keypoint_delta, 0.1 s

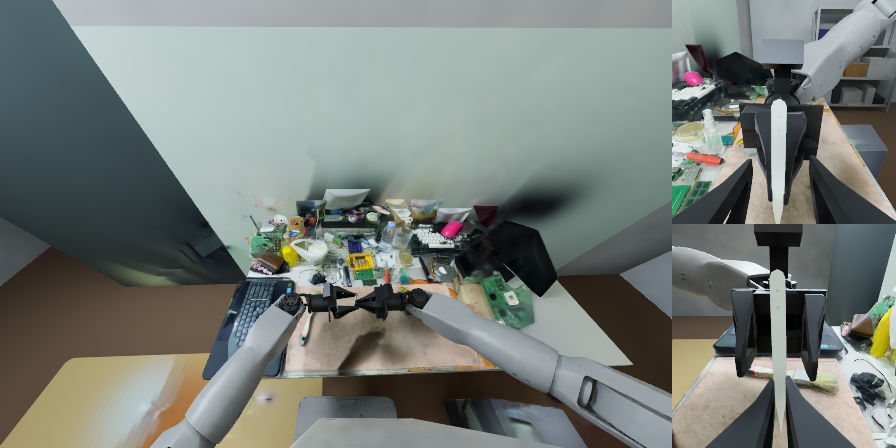R 77 662 252, -100 0 -4, -4 -1 100, 8. L 66 641 250, 100 0 4, 4 -1 -100, 42. Base. Camera 801, 0 72 69, 100 0 0

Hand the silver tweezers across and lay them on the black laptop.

R500500500500500508501500492 L503500500499499496499499505 B500500500
